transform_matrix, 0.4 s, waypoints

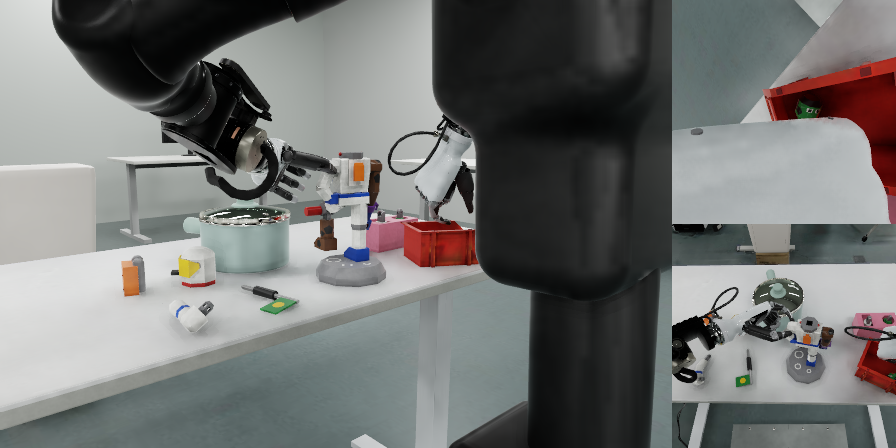R 347 -285 87, -37 -34 -87, 63 59 -50, 39, tips -68 129 181, -66 181 195, -65 125 142, -84 131 131, -103 137 119. L 395 6 189, -20 -98 -4, 98 -20 -1, 26, tips 38 113 195, 42 173 210, 45 124 155, 66 127 146, 87 134 139. Camera -271 556 254, 75 -64 -18, -65 -76 0
right matrix: -0.684 0.631 -0.365 0.347 0.729 0.592 -0.343 -0.285 0.000 -0.501 -0.865 0.087; gripper: 0.039; thumb: -0.068 0.129 0.181; index: -0.066 0.181 0.195; middle: -0.065 0.125 0.142; ring: -0.084 0.131 0.131; little: -0.103 0.137 0.119
left matrix: -0.002 0.979 -0.204 0.395 0.039 -0.203 -0.978 0.006 -0.999 -0.010 -0.038 0.189; gripper: 0.026; thumb: 0.038 0.113 0.195; index: 0.042 0.173 0.210; middle: 0.045 0.124 0.155; ring: 0.066 0.127 0.146; little: 0.087 0.134 0.139

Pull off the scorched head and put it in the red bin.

right matrix: -0.682 0.634 -0.364 0.347 0.731 0.590 -0.343 -0.285 -0.002 -0.500 -0.866 0.097; gripper: 0.045; thumb: -0.067 0.130 0.181
left matrix: -0.002 0.979 -0.204 0.395 0.039 -0.204 -0.978 0.006 -0.999 -0.010 -0.038 0.189; gripper: 0.000; index: 0.042 0.172 0.209
